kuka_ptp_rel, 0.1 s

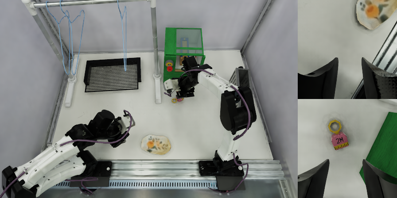R joints 19 106 80 -47 -18 -85, 387 -154 88, 16 39 -90, 94 23 27, 58. L joints -44 42 32 -41 11 13, 129 147 111, 30 -57 -77, -88 -47 0, 43. Camera -174 -13 980, 50 4 -87, 0 -100 -4

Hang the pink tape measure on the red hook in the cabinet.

R: PTP_REL {A1 0.12, A2 1.10, A3 1.01, A4 -0.86, A5 0.09, A6 -1.24}
R: GRIP(58.8)
L: GRIP(44.1)
